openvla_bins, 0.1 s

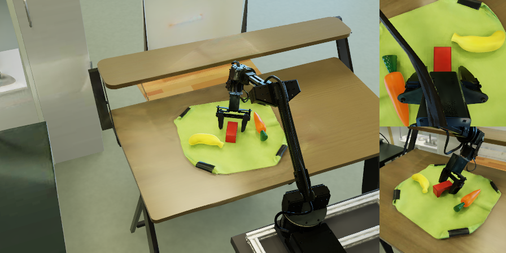R 122 0 1440, -9 98 16, -99 -11 12, 55. Camera 1002, 0 -73 -68

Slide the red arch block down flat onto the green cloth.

128 127 128 128 128 128 254
